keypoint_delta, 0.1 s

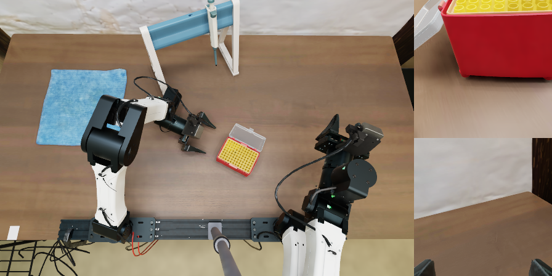R 365 546 210, 40 9 91, 91 6 -41, 57. L 10 764 233, 87 36 -32, -37 8 -93, 95. Camera 788, 1 95 30, 100 -1 0

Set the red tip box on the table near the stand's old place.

R503513499498518499506509494 L498498497499488490499511501
